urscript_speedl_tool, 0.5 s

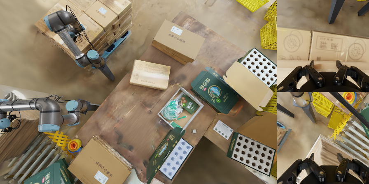R -1147 1076 -115, -12 99 -3, -9 -5 -99, 87. L -892 1503 1049, 0 100 0, -55 0 -84, 87. Camera 1547, 0 99 16, 100 0 0

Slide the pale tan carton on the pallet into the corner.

speedl(in_tool([0.000, 0.000, 0.000, 0.00, 0.00, 0.00]), a=5) # right
rq_move(2) # right
speedl(in_tool([-0.184, 0.014, -0.002, 0.00, -0.01, 0.10]), a=5) # left
rq_move(0) # left
